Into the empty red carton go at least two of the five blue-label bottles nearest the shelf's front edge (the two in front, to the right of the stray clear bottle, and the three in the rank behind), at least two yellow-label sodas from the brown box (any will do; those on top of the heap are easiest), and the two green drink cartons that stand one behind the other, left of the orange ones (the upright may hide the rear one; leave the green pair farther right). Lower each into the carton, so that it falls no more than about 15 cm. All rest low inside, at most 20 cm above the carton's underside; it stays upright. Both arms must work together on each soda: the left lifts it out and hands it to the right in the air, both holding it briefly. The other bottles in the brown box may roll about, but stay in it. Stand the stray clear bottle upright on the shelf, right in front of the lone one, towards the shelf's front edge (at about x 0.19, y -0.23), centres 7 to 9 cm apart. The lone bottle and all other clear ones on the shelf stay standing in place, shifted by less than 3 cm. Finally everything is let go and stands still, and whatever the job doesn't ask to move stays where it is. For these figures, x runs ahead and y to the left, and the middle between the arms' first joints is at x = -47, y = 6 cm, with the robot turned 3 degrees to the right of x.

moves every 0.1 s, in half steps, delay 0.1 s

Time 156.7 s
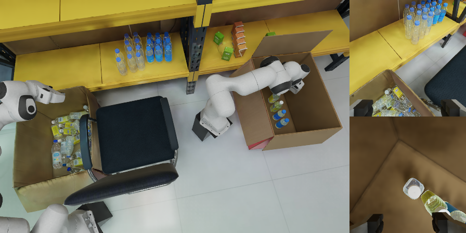C571 R718866445499600504571503430054e637743397 L337751372524586544589500454073e326688233

R417376485502444497500
R423390485502444497505e455372464
R429398487502444497500e453388465
R430406488502444497506
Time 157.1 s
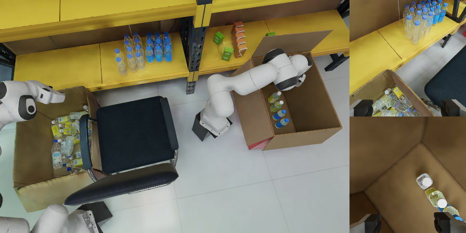C571 R706847445496600505588506453059e632722391 L337751372524586544589500454073e326688233

R429410490502446497505
R426412487501446498506
R424414483500446497500
R421418481497446498505
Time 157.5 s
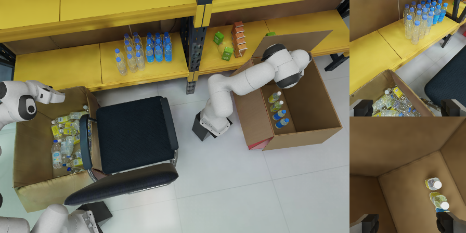C571 R695833446493600507598508481064e625708387 L337751372524586544589500454073e326688233

R417422480495446496500
R416432477497450495506
R418438478495454493505
R433452478495462493500
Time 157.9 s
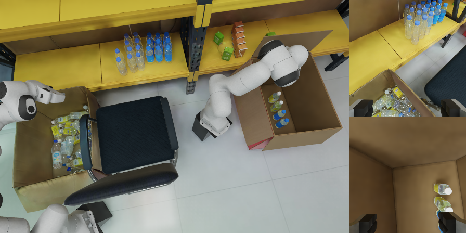C571 R681822446491599505599509509069e616697383 L337751372524586544589500454073e326688233

R433458478495466493500
R433462478496466492500
R432464479496466492500
R428468478497468490500
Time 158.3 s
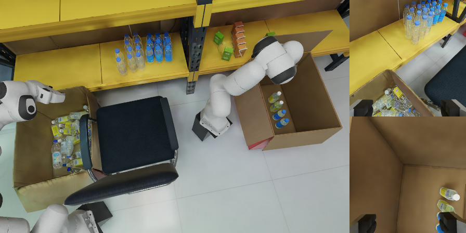C571 R668817444490600501595509529070e607689382 L337751372524586544589500454073e326688233

R424470480497470488500
R422472482500470487500e407454511
R444476486503478487500
R445478492503478487500
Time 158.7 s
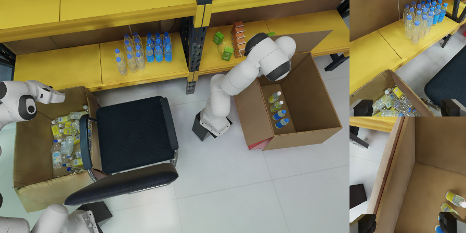C571 R655814441492600496589509545070e597684382 L337751372524586544589500454073e326688233

R439478500503476487500
R425480507504474485500
R443480511506480487500
R441478517506476487500
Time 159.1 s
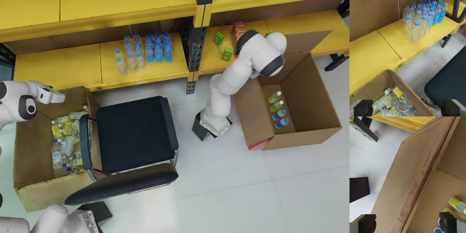C571 R643814438494600493582508557070e587680383 L337751372524586544589500454073e326688233

R440476524506472487500
R440476531506470487500
R436476546507466488500
R435476556508462486500
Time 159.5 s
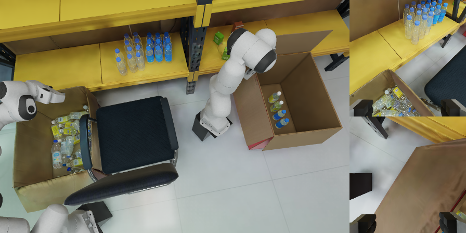C571 R631814439497600492572508569070e577677385 L337751372524586544589500454073e326688233

R447476557510466487500
R452478570509466489500
R455478579509464492500
R465480579511468493500
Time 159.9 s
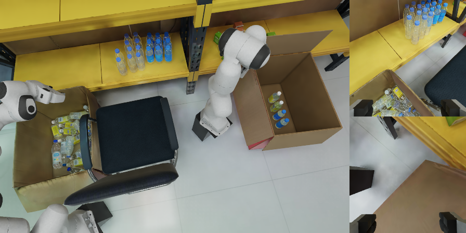C571 R620813445501600492557506582070e570677387 L337751372524586544589500454073e326688233

R469480593511466493500
R475480605511464496500
R481480610511464496500
R481486620510464500500
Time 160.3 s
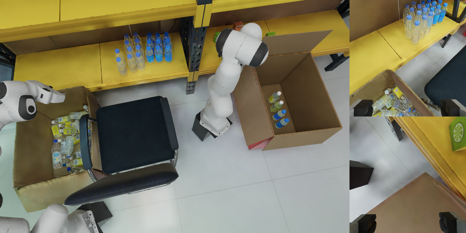C571 R614811453505600493542505591070e568677388 L337751372524586544589500454073e326688233

R479492626509464505500
R478498631508466509500
R479500636508468512500
R477502638508468512500e599534546
